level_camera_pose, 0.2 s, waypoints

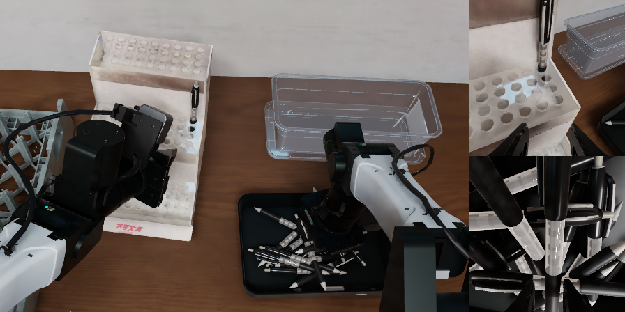R 213 820 361, -9 99 -3, 36 0 -93, 18. L -44 672 433, 47 46 75, 87 -8 -49, 28. Camera 879, 8 84 54, 100 -9 0
R553705340491599497536500407018 L489668358547546575587492451028

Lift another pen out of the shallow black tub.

R553706340491599496536499407018 L488666341545536582585455473028
